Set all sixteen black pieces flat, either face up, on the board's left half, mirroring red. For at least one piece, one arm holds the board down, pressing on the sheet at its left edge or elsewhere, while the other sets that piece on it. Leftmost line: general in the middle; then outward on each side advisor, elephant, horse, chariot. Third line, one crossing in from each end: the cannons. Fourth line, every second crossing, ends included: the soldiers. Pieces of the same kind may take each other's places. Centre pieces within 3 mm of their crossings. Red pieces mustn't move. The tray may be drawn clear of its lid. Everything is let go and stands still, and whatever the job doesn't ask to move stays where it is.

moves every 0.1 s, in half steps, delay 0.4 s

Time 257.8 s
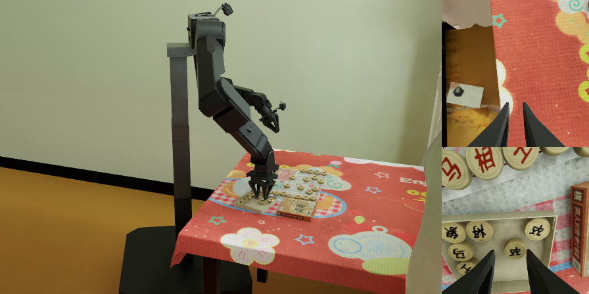C520 R539692640500600500580500440035e503582611 L569672781551583476457500410016e486624843

R496500501
R494500501
R494500499
R496500497
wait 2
R504500497
R507502495
R509502495
R511502493
R511502495
R510500499
R512500502
R512500502
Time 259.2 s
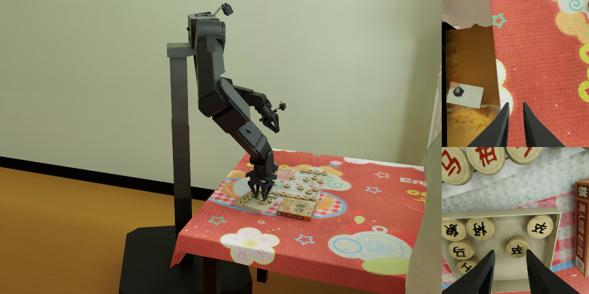C520 R539693639499600499580500440035e503582611 L569672781551583476457500410016e486624843

R512500502
R512500504
R508500503
hold
hold
hold
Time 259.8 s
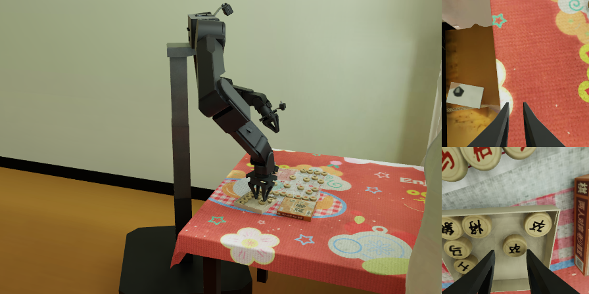C520 R539693638499600499580500440035e503582611 L569672781551583476457500410016e486624843

R506500499
R508500497499498496500
R508500497
hold
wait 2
R496504501
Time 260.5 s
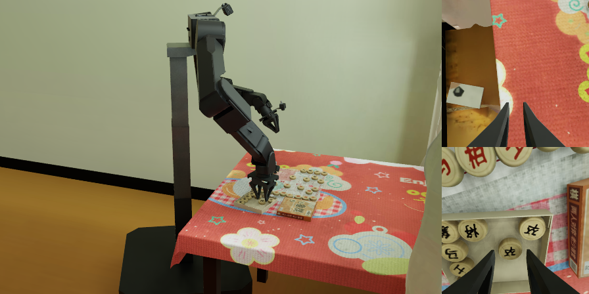C520 R541693638501600499581499441035e504582611 L569672781551583476457500410016e486624843

R496508503
R494514501
R494516499
R494514497
R496512497
R498508498
hold
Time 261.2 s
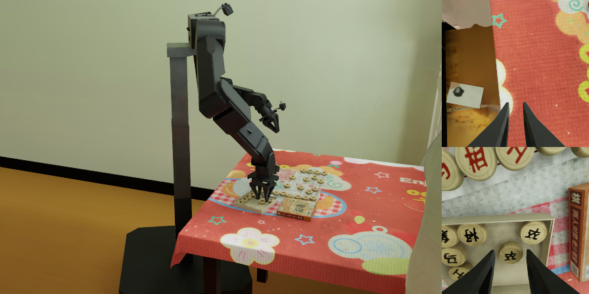C520 R541694639502600499581498441035e504583611 L569672781551583476457500410016e486624843

hold
hold
R498502498500500500488
R498502500500500502488
R496500499500500502492
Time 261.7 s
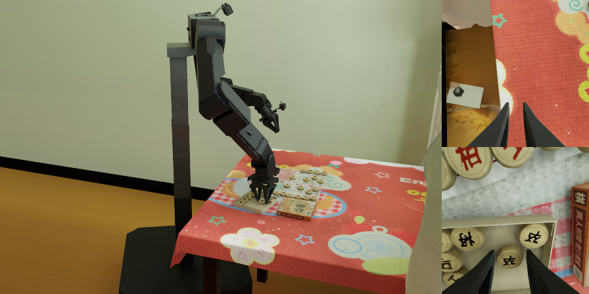C520 R541696639502600499580498441035e504584612 L569672781551583476457500410016e486624843

R496498499
R496490499
R498482498
R498476498500498502506
R499470496
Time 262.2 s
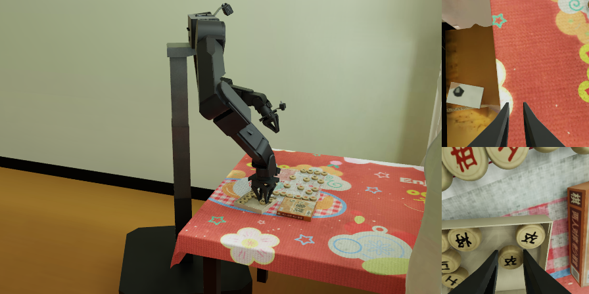C520 R542696638502600499580497440027e504584612 L569672781551583476457500410016e486624843

R501454504500502500500
R502442516500504500500
R517454557502514500500
R530476595502524500500
R541494632508536497500
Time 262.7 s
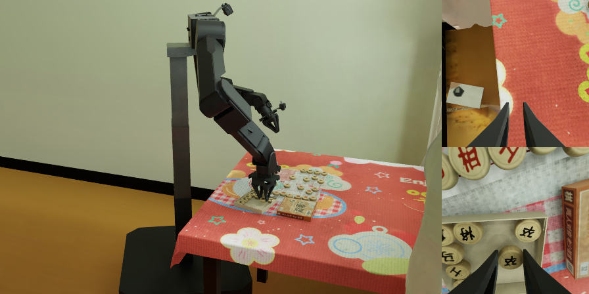C520 R542692638501600499580498440027e504583611 L569672781551583476457500410016e486624843

R549496652513546496500
R550492638509554495500
R552490630507558495500
R548492625509562495500
R547494619509564495500e504604595
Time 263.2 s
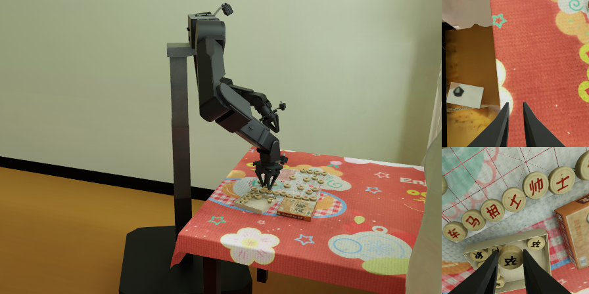C520 R547687656499600495560497420027e503591616 L569672781551583476457500410016e486624843

R543494606506566497500
R538496598506566497500
R533500583506558497500
R529506568504556501500
R520522547502548502500e528530564
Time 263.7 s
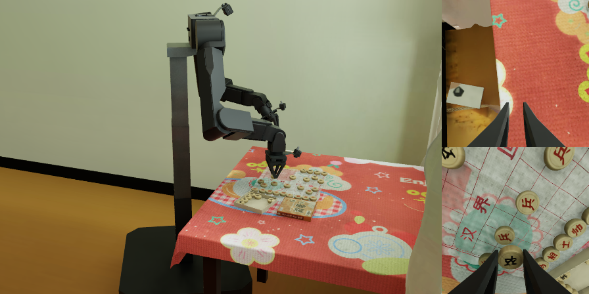C520 R558687684499600497505497400027e505615636 L569672781551583476457500410016e486624843

R518534535502540500500e519524555
R507538511500524502500
R491542505501516504500
R490530501501508504500
R488524496
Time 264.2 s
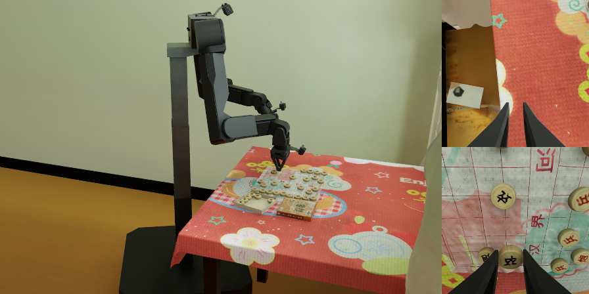C520 R564688700501600501463501407027e508628655 L569672781551583476457500410016e486624843

R489516494
R488510498
R490506499
R490506499
R488506498
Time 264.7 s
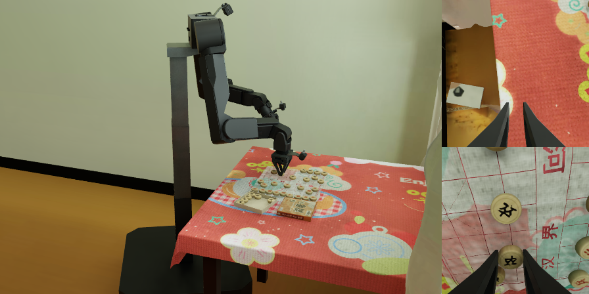C520 R566694701501600499455500411027e509630660 L569672781551583476457500410016e486624843

R490506499
R490506499
R492504499
R496502499
hold
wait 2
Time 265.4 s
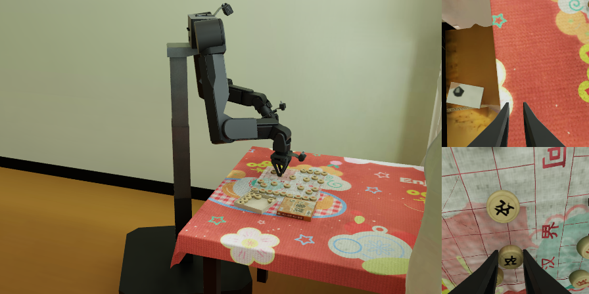C520 R565695701500600500454500411027e508630660 L569672781551583476457500410016e486624843

R498500500
R496500501502502502500
hold
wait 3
R500500500500500500514
R500500500500500500514
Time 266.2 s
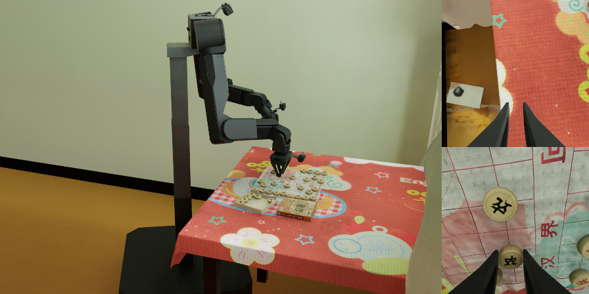C520 R564695701499600500454500411027e508630660 L569672781551583476457500410016e486624843

R500500500500500500511
hold
hold
hold
hold
R502492500
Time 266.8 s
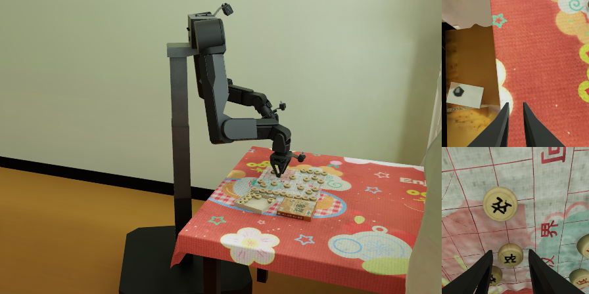C520 R564695701499600501454500411040e508630660 L569672781551583476457500410016e486624843

R504484501
R506476499
R512466498
R498458482499494496500
R493452465497492494500
R475464432497480494500e486456409
R450486419498468498500e463446394
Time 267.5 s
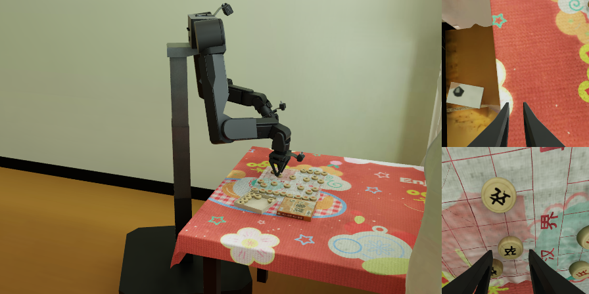C520 R562693702496600502452500412040e508630659 L569672781551583476457500410016e486624843

R435496397496454499489
R434496403500448500489
R440492403500444498485
R449490400501438496493
R450494405500434498500
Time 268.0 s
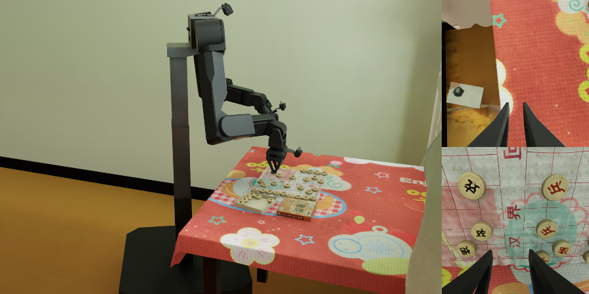C520 R556687690497600503468502405038e504621644 L569672781551583476457500410016e486624843

R446498408498432500500
R450500417498432500500
R448502421497432504500
R458506424496438503500
R465506427496444501500
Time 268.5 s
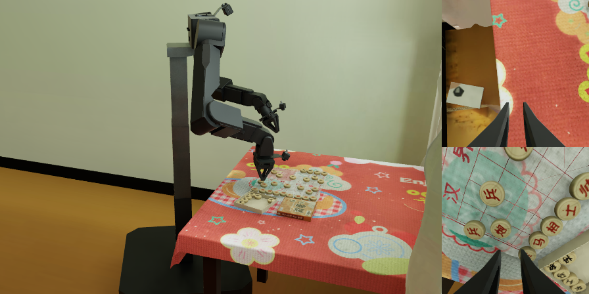C520 R542686671498600506524506403021e495601621 L569672781551583476457500410016e486624843

R477516445496454501500
R490524452496462501500
R505528474498476500500
R516526486496486499500
R515522496498494500500
